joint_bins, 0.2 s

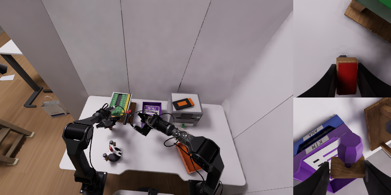R joints 51 111 -84 -24 43 -90, 345 29 163, 48 21 -85, 32 86 39, 41. L joints -5 106 -56 10 34 -42, 343 294 55, 16 8 -98, 48 -88 0, 24. Camera -99 12 972, 62 4 -79, 8 -100 2

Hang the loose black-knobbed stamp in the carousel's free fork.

116 164 77 118 156 90 0 128 128 127 128 129 128 0
